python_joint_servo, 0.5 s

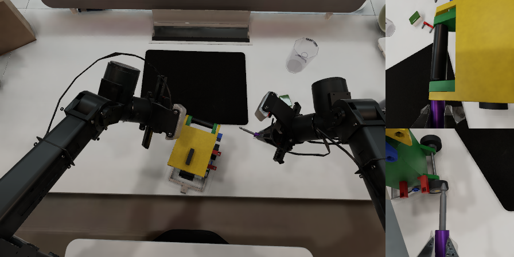R joints 4 101 88 -66 -38 -52, 354 -174 161, 11 61 -79, 87 -43 -22, 11. L joints -22 105 89 -39 36 84, 393 40 179, 19 -73 -66, -83 24 -50, 11. Camera 143 -4 756, 35 1 -94, 4 -100 0
right.servo_j([0.075, 1.755, 1.527, -1.144, -0.655, -0.901])
right.gripper.move(0.011)
left.servo_j([-0.380, 1.824, 1.554, -0.680, 0.634, 1.464])
left.gripper.move(0.011)

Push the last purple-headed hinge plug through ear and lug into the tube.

right.servo_j([0.163, 1.846, 1.676, -1.259, -0.756, -0.975])
right.gripper.move(0.000)
left.gripper.move(0.000)
